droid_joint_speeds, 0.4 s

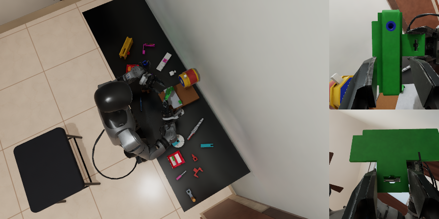R joints -25 -21 16 14 93 53 59, 243 -1 197, 19 79 58, 29 52 -80, 36. L joints -8 25 10 -23 -14 -11 -61, 252 59 211, 39 -91 11, -75 -39 -53, 40. Camera 87 -322 1257, 12 25 -96, 90 -44 0

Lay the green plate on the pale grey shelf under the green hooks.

[0.00, 0.00, 0.00, 0.00, 0.00, 0.00, 0.00, 1.00, -0.08, -0.10, -0.12, 0.00, 0.14, 0.01, 0.12, 0.52]
